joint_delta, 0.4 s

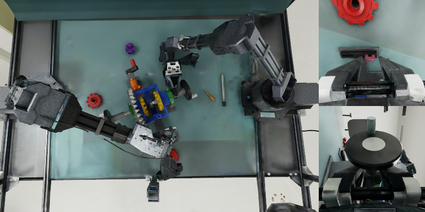R joints -27 51 0 68 118 126, 5 -84 90, -98 -12 14, 14 2 99, 25. L joints -22 41 -23 8 77 44, -162 -14 39, 15 4 -99, -36 93 -1, 32. Camera -161 -10 797, 16 -2 -99, -2 -100 2

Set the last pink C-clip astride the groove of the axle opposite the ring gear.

R500500500500500500501 L503504511501485498501
